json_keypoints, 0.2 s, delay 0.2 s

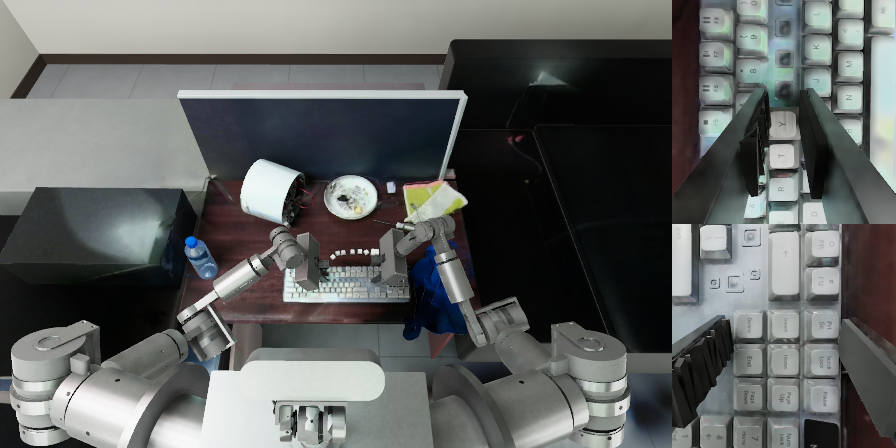R 494 -159 36, 1 40 -91, 100 -1 0, 55. L 472 14 42, 1 -40 -92, -100 -1 0, 15. Camera -118 -30 1289, 54 0 -84, 0 -100 0
{"right": {"points": [492.7, -207.2, 145.8, 455.9, -158.4, 35.9, 531.2, -159.1, 36.2]}, "left": {"points": [471.1, 62.0, 151.9, 454.3, 13.4, 42.1, 489.3, 13.8, 42.1]}}

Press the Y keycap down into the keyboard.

{"right": {"points": [492.6, -207.3, 145.6, 458.3, -158.5, 35.7, 528.5, -159.1, 35.9]}, "left": {"points": [471.2, 62.1, 150.4, 446.4, 13.8, 40.6, 496.4, 14.0, 40.6]}}
